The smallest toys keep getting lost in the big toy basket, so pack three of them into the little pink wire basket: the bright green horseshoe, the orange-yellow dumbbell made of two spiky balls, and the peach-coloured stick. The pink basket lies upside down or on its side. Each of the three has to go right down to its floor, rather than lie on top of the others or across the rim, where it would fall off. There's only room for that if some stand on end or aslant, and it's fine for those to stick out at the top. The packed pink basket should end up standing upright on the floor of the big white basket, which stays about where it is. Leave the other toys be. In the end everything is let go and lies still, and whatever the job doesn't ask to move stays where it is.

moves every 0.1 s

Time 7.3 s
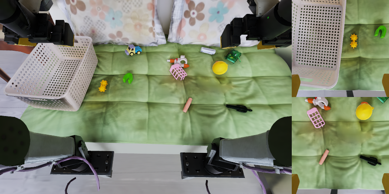C556 R574568344501589546600500498093 L435566344498588548600502500093

L504501509504502501500
L508501519509503502500
L527508528513509503500
L543510533518513503500
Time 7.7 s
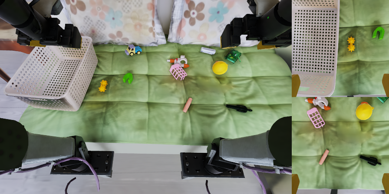C556 R574568344501589546600500498093 L441571349501587550600503492093

L562512534522517502500
L570512536524519500500
L574512539525520498500
L575512541526520496500
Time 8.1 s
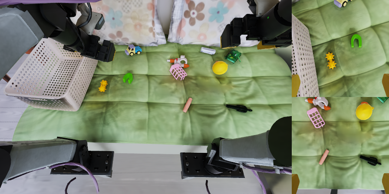C556 R574568344501589546600500498093 L465583355515580558594506467093

L576511541526520494500
L578510541526520492500
L580512542524521491500
L581515541523522491500
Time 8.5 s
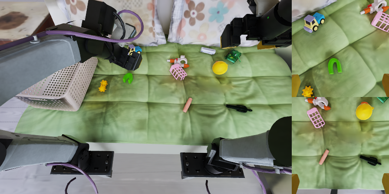C556 R574568344501589546600500498093 L488594364532569565585509448093

L582516539522524490500
L584515536521526488500
L586516533520527487500
L586519529518527487500
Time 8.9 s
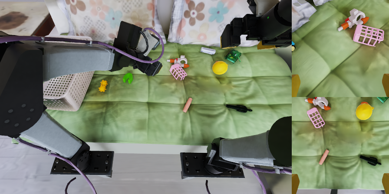C556 R574568344501589546600500498093 L511609373550560562572511431093

L583523526516526488500
L581522525514526487500
L571513525513522487500
L562508522512519488500
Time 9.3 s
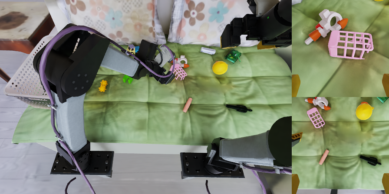C556 R574568344501589546600500498093 L531627378565556551557509418093

L544502515509514491500
L533500510507510493500
L522493506506507494500
L518488505506506494500
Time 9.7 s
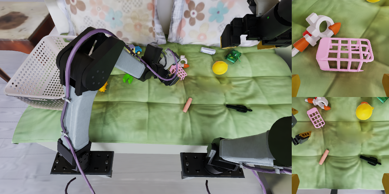C556 R574568344501589546600500498093 L537632380569554548552509415093

L516486504505506495500
L515486504505505495500
L514487503505505496500
L513489503504505496500
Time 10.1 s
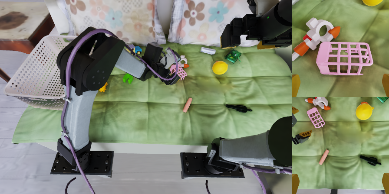C556 R574568344501589546600500498093 L538630381571551548551510414093

L512490502504504496500
L508494501502503497500
L504498500
hold
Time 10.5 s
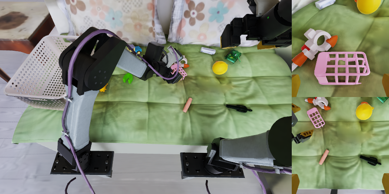C556 R574568344501589546600500498093 L541628381574548547548511413093

hold
hold
hold
L501503503
L504506505
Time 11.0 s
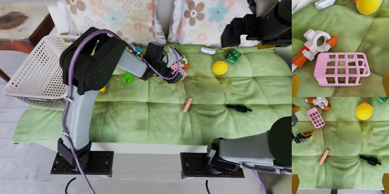C556 R574568344501589546600500498093 L541628382574548547548511413093

L505507506
L505508505
L505507504
L505505505
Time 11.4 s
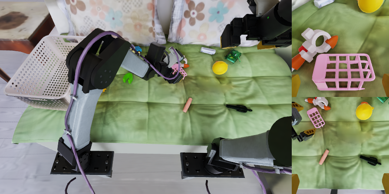C556 R574568344501589546600500498093 L543631383574548546548510413093

L505505505
L503503504
L501502502
hold
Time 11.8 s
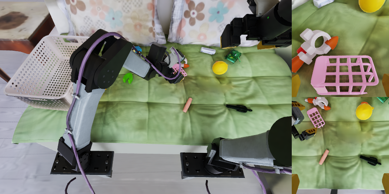C556 R574568344501589546600500498093 L544632384575548546547511413093

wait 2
L501502501
L503504501
L503506501
L502508501
L501508502500500500500
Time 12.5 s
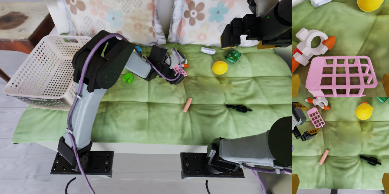C556 R574568344501589546600500498093 L545633384575548546547510412093

L501508503
L502507503
L502507502
L504507503
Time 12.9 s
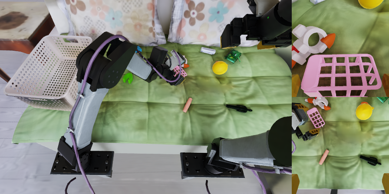C556 R574568344501589546600500498093 L546636385575548546547511412093

L505507504
L506507504
L505507504
L504507504
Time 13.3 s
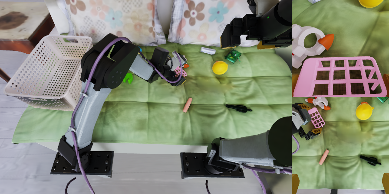C556 R574568344501589546600500498093 L548638386575548545546511412093

L504507505
L503506504
L501505503
L499503502
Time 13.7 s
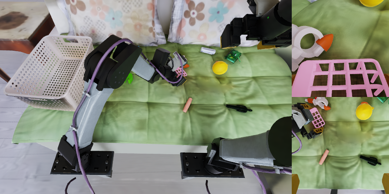C556 R574568344501589546600500498093 L549640386576547545546511412093

L499502502
L499501502
L499502502
L498502501
L498502501
L498501501
L498501501
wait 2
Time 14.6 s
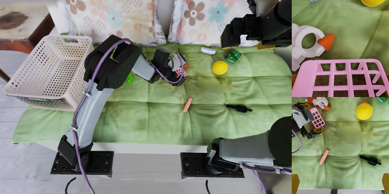C556 R574568344501589546600500498093 L549640387575547546547511412093

hold
hold
hold
L500501500499500501460
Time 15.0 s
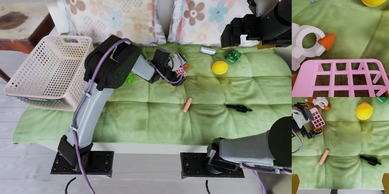C556 R574568344501589546600500498093 L549640387575548546547511412090

L500501499499500501460
L500501499499500501460
L500501499499500501460
L500501499499500501460
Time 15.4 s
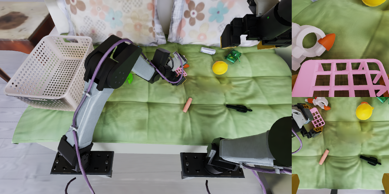C556 R574568344501589546600500498093 L549640387575548546547511412087

L495504495495499505490
L490507490491499508490
L481502479486497517490
L471497467482495524490
L462491455480494532490
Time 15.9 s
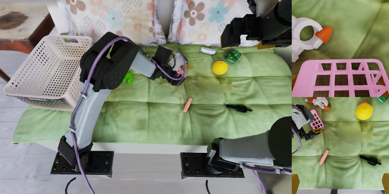C556 R574568344501589546600500498093 L546639383567560543548508413087

L457487449480493535490
L454483447480493536490
L454480447480492535490
L453479448479491534490
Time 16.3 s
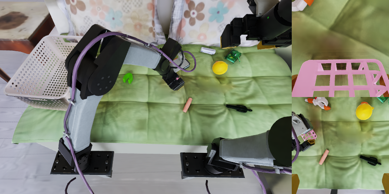C556 R574568344501589546600500498093 L538636369542585533551508414087

L451478447477489534490
L450479445475488533490
L449479442473487533490
L452488443472486531490
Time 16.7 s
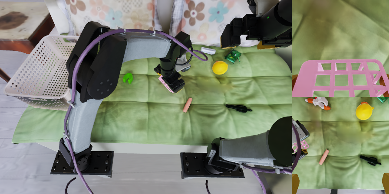C556 R574568344501589546600500498093 L530628358516597518557506418087

L455498445471484530490
L462516453473486526490
L467525460476487522490
L473525470482491516490
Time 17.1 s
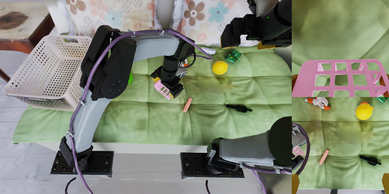C556 R574568344501589546600500498093 L524632349496600500566502425087

L481521478488494511490
L485513483492497507490
L485511484493498506490
L485510484493499506490
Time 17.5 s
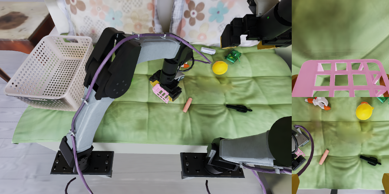C556 R574568344501589546600500498093 L523635348493600496569502428087

L486508484493500506490
L487506486493500505490
L487506486493500505490
L487506486493500505490
L488506486493500505490
L488506486494500505490
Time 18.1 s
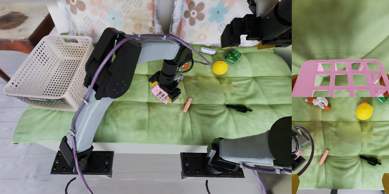C556 R574568344501589546600500498093 L522636347492600495569502428087

L489505488494500504490
L492503490495500503490
L496500494497500502490
L498499497
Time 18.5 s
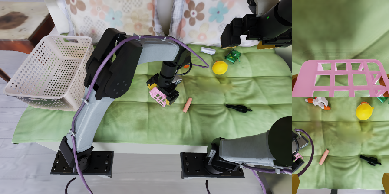C556 R574568344501589546600500498093 L520637344488599491569502428087

hold
hold
hold
L502500501
L502500501
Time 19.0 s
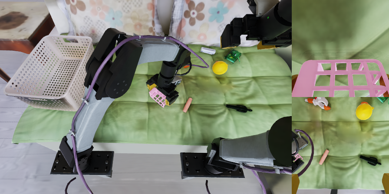C556 R574568344501589546600500498093 L519637344487599490569502428087

L501499502
L502499502
L502498502
L502498502
L502498502501500499514
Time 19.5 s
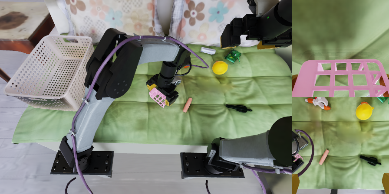C556 R574568344501589546600500498093 L519638344487599490569502428087

L502498502501500499507
L502498502501500499506
L502498502
L502498502
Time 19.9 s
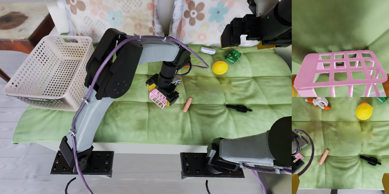C556 R574568344501589546600500498093 L519638344487599490569502428093

L501498501
L504500504504500495500
L507502506508500491500
L507502507511500489500
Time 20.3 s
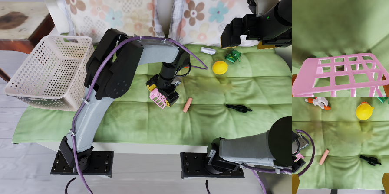C556 R574568344501589546600500498093 L519640343489599491569502428093

L508496508513500486500
L513487512517500482500
L515483515521500478500
L514483514522500477500
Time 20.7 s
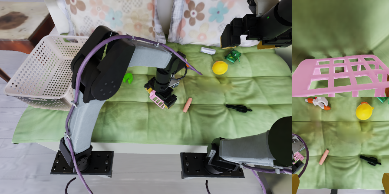C556 R574568344501589546600500498093 L518641343499600501569501428093

L515484514524500475500
L516484515525500475500
L516483516525500474500
L518481517526500474500
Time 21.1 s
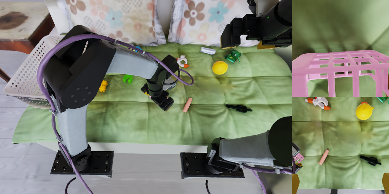C556 R574568344501589546600500498093 L517642342515598516569501428093

L519478518526500473500
L518477518526500473500
L518474518526500473500
L518473518526500473500
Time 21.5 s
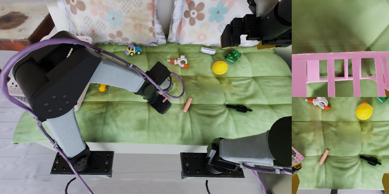C556 R574568344501589546600500498093 L517643342531590531569501428093

L518470518526500474500
L518468517526500474500
L517466517526500474500
L515467515525500475500
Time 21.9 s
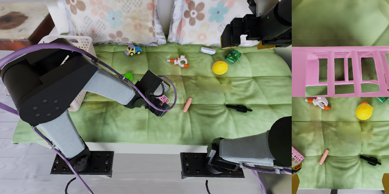C556 R574568344501589546600500498093 L518643342544579543570501428093

L514467514524500476500
L513467513523500478500
L512468512521500480500
L510471511518500482500
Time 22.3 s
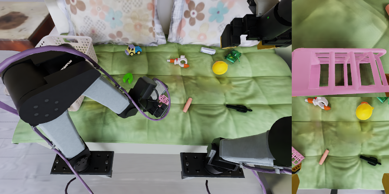C556 R574568344501589546600500498093 L519641343554567552569500428093

L508475509516499484500
L506479508515499486500
L505480506514499487500
L504482505513499488500
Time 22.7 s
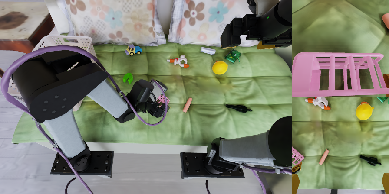C556 R574568344501589546600500498093 L519640343558559556569500428093

L503484504511499490500
L501487503510499491500
L501486504509499492500
L501484504508499493500
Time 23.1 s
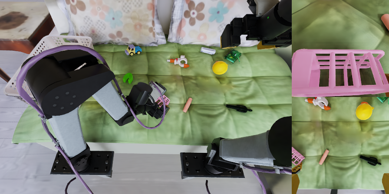C556 R574568344501589546600500498093 L520641343560556557569500428093

L501482504508499493500
L501482504508499493500
L501483504508499494500
L500484504507499494500
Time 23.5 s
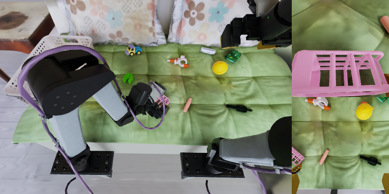C556 R574568344501589546600500498093 L519641343560555558569500428093

L501484504507499494500
L503484505506499494500
L504485505506500495500
L503487505505500496500
